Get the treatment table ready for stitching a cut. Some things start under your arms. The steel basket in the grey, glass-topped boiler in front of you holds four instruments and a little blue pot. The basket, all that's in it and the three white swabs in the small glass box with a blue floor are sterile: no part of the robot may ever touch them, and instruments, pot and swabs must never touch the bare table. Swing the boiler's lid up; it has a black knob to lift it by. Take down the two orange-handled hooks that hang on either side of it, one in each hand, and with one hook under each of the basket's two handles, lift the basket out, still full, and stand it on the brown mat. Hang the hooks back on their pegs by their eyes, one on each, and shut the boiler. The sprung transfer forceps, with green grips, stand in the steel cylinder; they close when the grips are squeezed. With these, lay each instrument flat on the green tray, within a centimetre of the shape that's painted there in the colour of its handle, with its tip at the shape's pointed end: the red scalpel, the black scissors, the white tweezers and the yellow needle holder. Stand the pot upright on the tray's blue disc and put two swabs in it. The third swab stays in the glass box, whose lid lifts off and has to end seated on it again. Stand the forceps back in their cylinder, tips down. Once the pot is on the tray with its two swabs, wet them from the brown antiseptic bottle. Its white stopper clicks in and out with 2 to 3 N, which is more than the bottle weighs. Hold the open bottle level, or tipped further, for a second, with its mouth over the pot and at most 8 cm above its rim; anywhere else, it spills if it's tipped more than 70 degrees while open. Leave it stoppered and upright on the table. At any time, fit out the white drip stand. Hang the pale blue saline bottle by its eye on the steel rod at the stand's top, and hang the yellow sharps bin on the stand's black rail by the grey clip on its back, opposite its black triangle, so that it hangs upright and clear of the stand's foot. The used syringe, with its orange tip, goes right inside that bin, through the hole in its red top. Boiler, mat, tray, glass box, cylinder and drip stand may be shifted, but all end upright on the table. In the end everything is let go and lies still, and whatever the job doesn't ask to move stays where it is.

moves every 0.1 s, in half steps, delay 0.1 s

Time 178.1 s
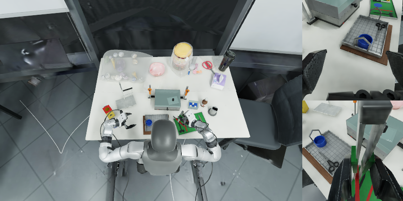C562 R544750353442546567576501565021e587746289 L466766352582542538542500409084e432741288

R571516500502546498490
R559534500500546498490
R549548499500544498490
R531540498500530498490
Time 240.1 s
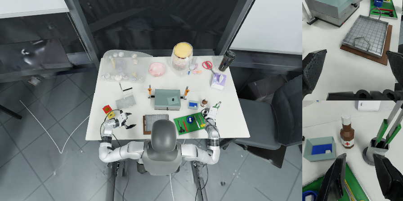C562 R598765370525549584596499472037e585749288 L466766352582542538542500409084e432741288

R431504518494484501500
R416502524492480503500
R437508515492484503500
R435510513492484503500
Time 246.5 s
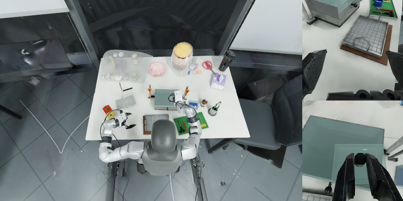C562 R540761392489561579599498516015e568747324 L466766352582542538542500409084e432741288

R554490449503510505490
R553494453503510505490
R557502456504510503490
R560504476506510503490
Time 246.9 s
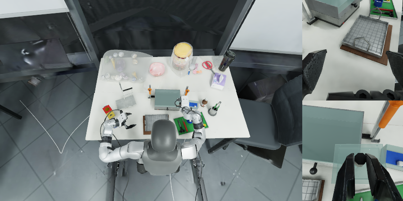C562 R552762383495562579600498507015e574751316 L466766352582542538542500409084e432741288

R569504496506512503490e534492461
R575504511506516503490e530486472
R571510529503516505490
R564514546503514505490
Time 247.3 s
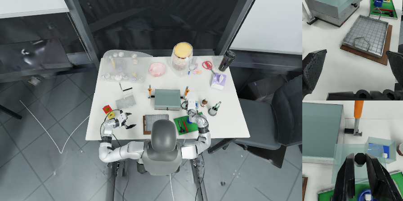C562 R563764381500561579600498501015e579750310 L466766352582542538542500409084e432741288

R569514555502516500490
R563522552502516500490
R554528544502514500490
R545528537502514500490
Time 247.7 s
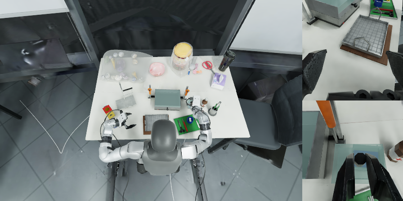C562 R573769389506561579600500493015e580748312 L466766352582542538542500409084e432741288

R534520533502510500490
R523510526502508500490
R512512514
R505514509
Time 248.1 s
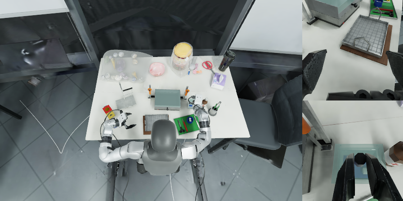C562 R579773393511561578599499487015e579747314 L466766352582542538542500409084e432741288

R501512506
R501514504504502501490
R499512504
R499512504
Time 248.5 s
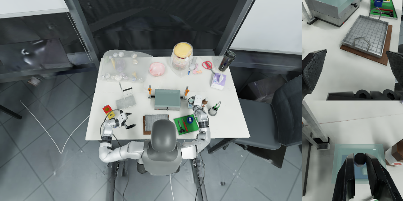C562 R579776393512561578599499486015e578748314 L466766352582542538542500409084e432741288

R501510504502502500490
R501506504
R501500504
R501496504
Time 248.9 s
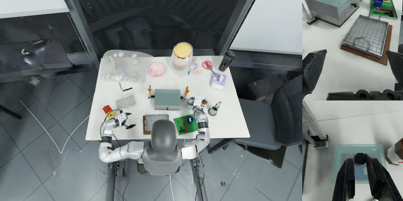C562 R579779393512561578599499485015e577749313 L466766352582542538542500409084e432741288

R499494504
R499494504
R499494504
R499494504
R499496504
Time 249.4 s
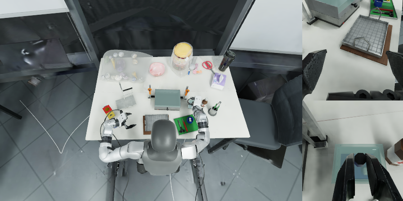C562 R579779394512561578599499485015e577749313 L466766352582542538542500409084e432741288

R500496502
hold
R500496502
R500496502
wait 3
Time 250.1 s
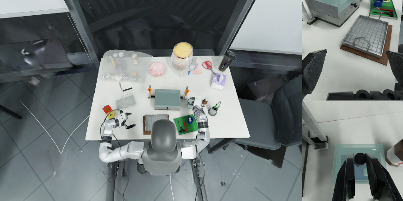C562 R579778394512560579599499485015e577749313 L466766352582542538542500409084e432741288

hold
R498502500502500502490
R498504500
R498508500
R499516496
R501520496
R503524494
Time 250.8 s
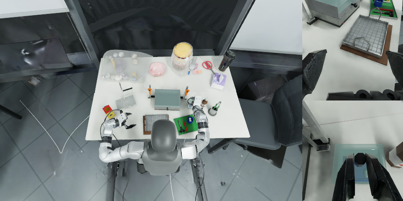C562 R579778394511559580599501485015e577749313 L466766352582542538542500409084e432741288

R503520496
R503514496
R501510496
R501508496
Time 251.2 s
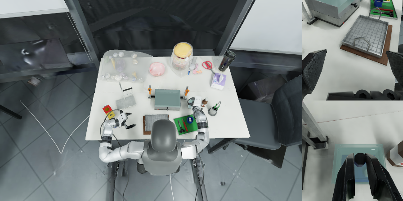C562 R579780394512559580599501485015e577750313 L466766352582542538542500409084e432741288

R501508496
R501508496
R501508496
R500506498
R500504498
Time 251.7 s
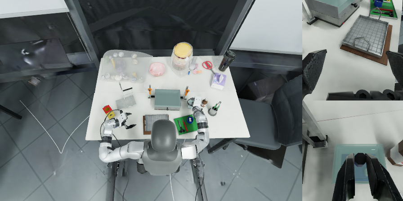C562 R579781394512560579599501485015e577750313 L466766352582542538542500409084e432741288

hold
hold
R500502500498500500522
R500502498498500500522
R500502498498500500517
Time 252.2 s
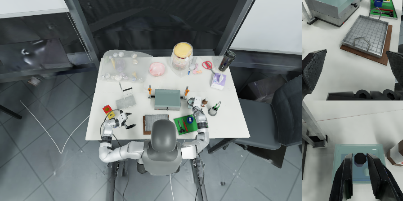C562 R579781394512560579599500485026e577750313 L466766352582542538542500409084e432741288

hold
hold
hold
hold
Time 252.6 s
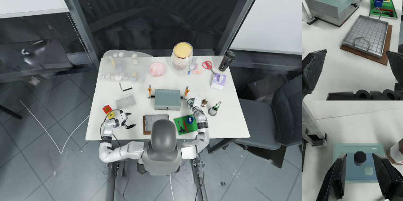C562 R579781394512560579599500485036e577750312 L466766352582542538542500409084e432741288

R492470469
R489442434
R512436435508512499519
R534438461518524499519
R559468484520530499511
